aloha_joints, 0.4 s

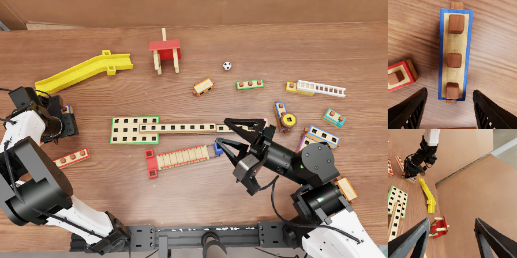R joints 26 41 27 14 -35 -60, 219 -37 311, 49 87 2, 42 -26 87, 53. L joints 32 108 67 -35 4 16, 335 445 37, 25 6 -97, 26 -96 0, 58. Camera 27 32 872, 34 0 -94, -2 -100 -1
[0.554, 1.878, 1.169, -0.613, 0.068, 0.281, 0.64, 0.450, 0.723, 0.473, 0.243, -0.606, -1.039, 0.59]

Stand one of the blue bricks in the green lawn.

[0.544, 1.920, 1.145, -0.554, 0.065, 0.282, 0.65, 0.450, 0.723, 0.473, 0.243, -0.606, -1.039, 0.59]
